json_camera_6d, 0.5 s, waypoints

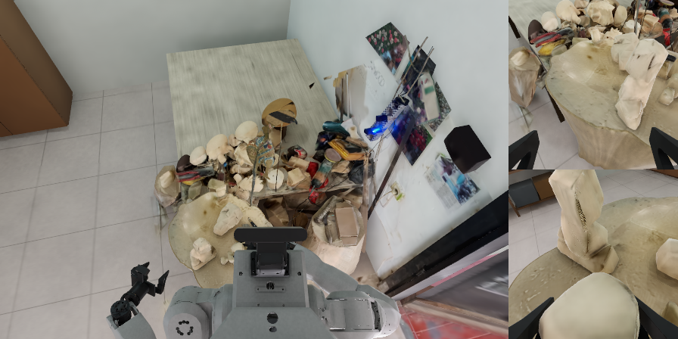R -75 359 1384, -93 12 36, 17 -71 68, 60. L -388 397 1245, 35 -46 82, 92 32 -21, 89. Camera 1487, -1 -56 -83
{"right": {"position": [-0.075, 0.359, 1.384], "rotation": [-0.333, -0.695, -0.637, 0.173, -0.709, 0.684], "gripper": 0.060}, "left": {"position": [-0.388, 0.397, 1.245], "rotation": [0.160, -0.828, -0.537, 0.924, 0.318, -0.215], "gripper": 0.089}}

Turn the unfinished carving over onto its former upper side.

{"right": {"position": [-0.076, 0.358, 1.382], "rotation": [-0.327, -0.695, -0.641, 0.170, -0.710, 0.683], "gripper": 0.090}, "left": {"position": [-0.388, 0.397, 1.245], "rotation": [0.161, -0.829, -0.536, 0.924, 0.318, -0.215], "gripper": 0.089}}
